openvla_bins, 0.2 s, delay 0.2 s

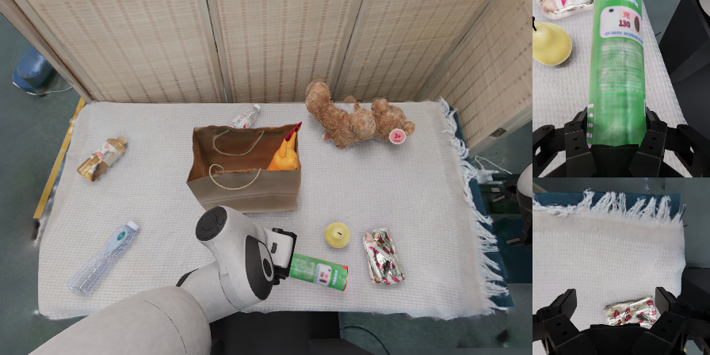R 535 97 639, 0 40 92, 0 92 -40, 85. L 50 226 758, 45 45 77, -25 90 -37, 54. Camera 892, 0 -39 -92

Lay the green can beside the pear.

128 128 128 128 128 128 254 133 135 142 128 128 128 89
